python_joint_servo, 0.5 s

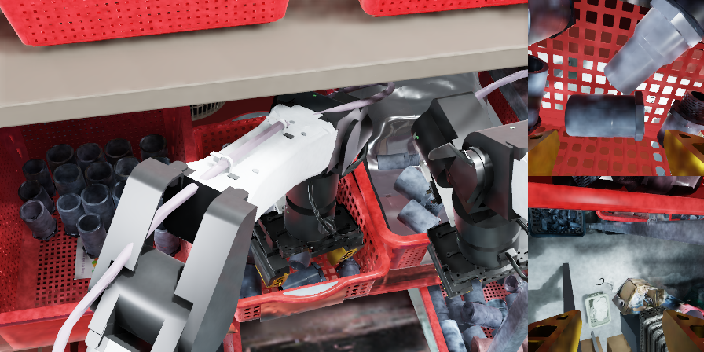R joints 7 81 55 -55 21 1, 267 -258 153, 19 -34 -92, 3 -94 35, 52. L joints -40 144 124 -72 1 -54, 365 -81 60, -2 1 -100, 24 -97 -1, 69. Camera -76 50 738, 66 -12 -74, -17 -98 0
right.servo_j([0.116, 1.412, 0.958, -0.957, 0.373, 0.026])
right.gripper.move(0.052)
left.servo_j([-0.703, 2.517, 2.167, -1.249, 0.017, -0.941])
left.gripper.move(0.069)

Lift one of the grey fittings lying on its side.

right.gripper.move(0.054)
left.servo_j([-0.702, 2.478, 2.074, -1.195, 0.022, -0.938])
